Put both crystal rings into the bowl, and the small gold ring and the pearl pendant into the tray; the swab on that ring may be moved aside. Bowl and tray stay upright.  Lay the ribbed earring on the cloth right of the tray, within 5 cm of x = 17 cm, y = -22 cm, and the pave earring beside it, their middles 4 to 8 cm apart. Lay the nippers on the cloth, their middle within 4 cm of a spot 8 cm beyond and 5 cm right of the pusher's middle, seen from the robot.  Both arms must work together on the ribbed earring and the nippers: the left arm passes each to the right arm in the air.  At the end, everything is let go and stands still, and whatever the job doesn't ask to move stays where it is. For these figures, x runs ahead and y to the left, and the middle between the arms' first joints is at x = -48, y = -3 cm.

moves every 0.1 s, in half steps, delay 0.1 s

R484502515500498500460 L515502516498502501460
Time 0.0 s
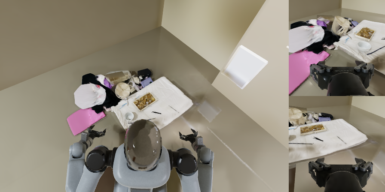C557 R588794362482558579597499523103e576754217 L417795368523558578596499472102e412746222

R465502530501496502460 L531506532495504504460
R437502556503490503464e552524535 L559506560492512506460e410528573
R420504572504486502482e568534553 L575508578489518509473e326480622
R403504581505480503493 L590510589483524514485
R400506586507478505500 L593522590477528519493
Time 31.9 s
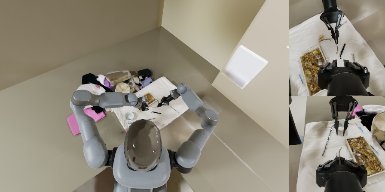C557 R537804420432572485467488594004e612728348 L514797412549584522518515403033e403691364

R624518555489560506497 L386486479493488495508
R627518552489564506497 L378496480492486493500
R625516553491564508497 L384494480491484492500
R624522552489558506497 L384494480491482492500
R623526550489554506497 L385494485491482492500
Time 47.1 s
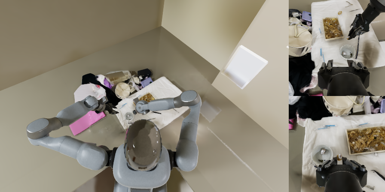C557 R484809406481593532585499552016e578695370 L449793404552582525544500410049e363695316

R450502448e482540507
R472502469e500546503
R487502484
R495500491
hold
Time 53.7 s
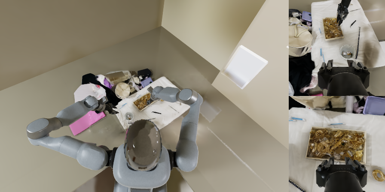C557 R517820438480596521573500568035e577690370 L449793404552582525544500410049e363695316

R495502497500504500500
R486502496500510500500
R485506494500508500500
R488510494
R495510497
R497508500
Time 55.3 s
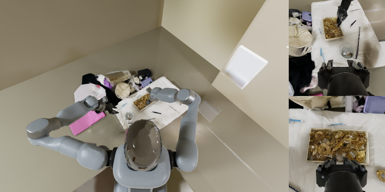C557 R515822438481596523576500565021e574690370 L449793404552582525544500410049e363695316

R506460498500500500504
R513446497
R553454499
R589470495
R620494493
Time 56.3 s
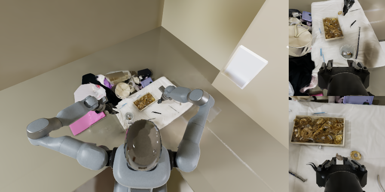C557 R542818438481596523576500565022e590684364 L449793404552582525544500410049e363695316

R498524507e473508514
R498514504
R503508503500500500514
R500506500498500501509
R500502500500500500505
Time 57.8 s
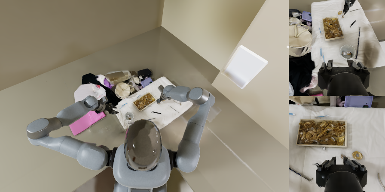C557 R536811435481595523577500563022e587678363 L449793404552582525544500410049e363695316

R428508471e462498513
R455508482
R474508487
R492504496
R496502498
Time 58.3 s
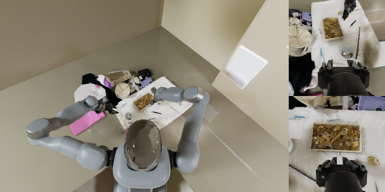C557 R523812431481596522577500564019e581677365 L449793404552582525544500410049e363695316

hold
hold
R496516501500512500500
R493530503500522500500
R487544503500514500500
R488548510
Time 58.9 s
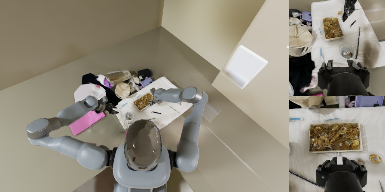C557 R522816431483596524582500557019e580680367 L449793404552582525544500410049e363695316

R492538509
R496526508e502530506
R498514507e507522502
R501512502
R506506501499500498494
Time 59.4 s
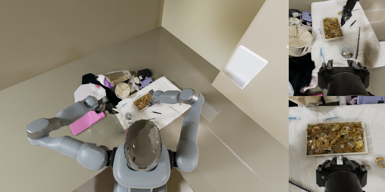C557 R520823433483595525583500556019e578687369 L449793404552582525544500410049e363695316

R506504501499500498494
R504502499499500498491
R503502495499500498492
R502502496499500498494
R502502496499500498495
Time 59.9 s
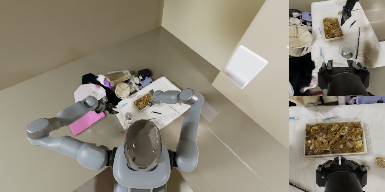C557 R520824433484595525583500556008e578688369 L449793404552582525544500410049e363695316

R500502497500500500495
R502490499500500500495
R502480499500500500504
R502452506
R503430507
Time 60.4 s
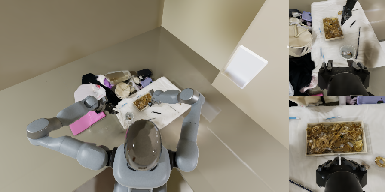C557 R520821433484596524583500556008e578687369 L449793404552582525544500410049e363695316

R502462537
R500508561
R500538548
R499542527
R499530511e493532508
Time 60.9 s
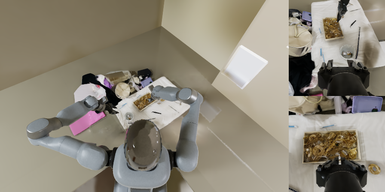C557 R520819441484596524583500556008e576687370 L449793404552582525544500410049e363695316

R498518507e498522504
R499506506500500500514
R504502505500500500509
R501500502500500500505
hold
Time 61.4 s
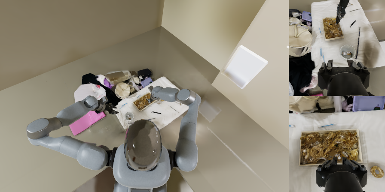C557 R519822442484596524583500556016e575691370 L449793404552582525544500410049e363695316

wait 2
R506480495
R510460490
R515432467501502502534
R518418442501500502534
R515424411498498501524
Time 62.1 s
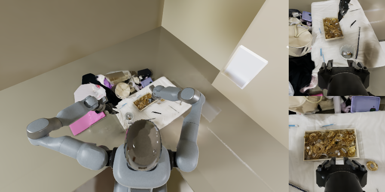C557 R522813437484596524583499556034e580683367 L449793404552582525544500410049e363695316

R513434395501500502508
R513446382
R514452373
R512460388
R509464406
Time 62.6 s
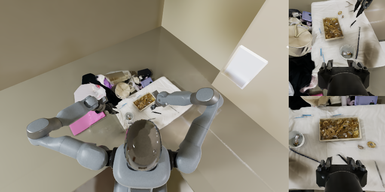C557 R527799411485596525583499556050e594666355 L449793404552582525544500410049e363695316

R505476439e511460468
R502484465e495466481
R503492487
hold
hold
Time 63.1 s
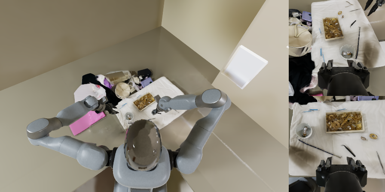C557 R528794399484596524583499556050e597659348 L449793404552582525544500410049e363695316

R497500503
hold
hold
hold
hold
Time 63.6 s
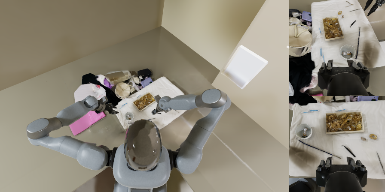C557 R528794400484596525583500556050e597659348 L449793404552582525544500410049e363695316

hold
hold
hold
hold
hold
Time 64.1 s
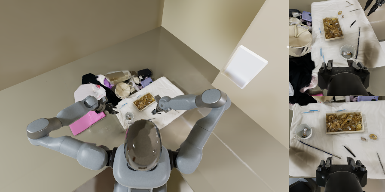C557 R528794400484595525583500556050e597659348 L449793404552582525544500410049e363695316

hold
hold
hold
hold
hold
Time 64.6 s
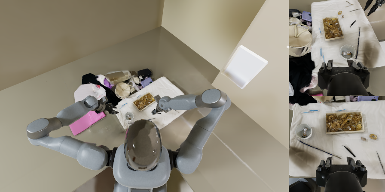C557 R528794400484596525583500556050e597659348 L449793404552582525544500410049e363695316

done
